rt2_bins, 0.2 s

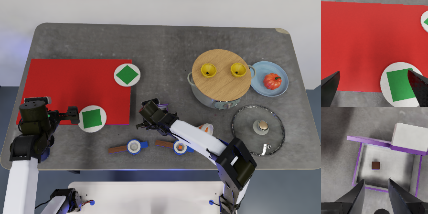R 330 -8 69, 44 13 -89, 30 -95 0, 29. L 299 319 243, 70 5 -71, 7 -100 0, 87. Camera -1 -3 993, 38 -3 -92, -1 -100 3

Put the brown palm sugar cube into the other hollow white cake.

0 133 130 117 128 128 128 171 128 128 128 128 128 128 0
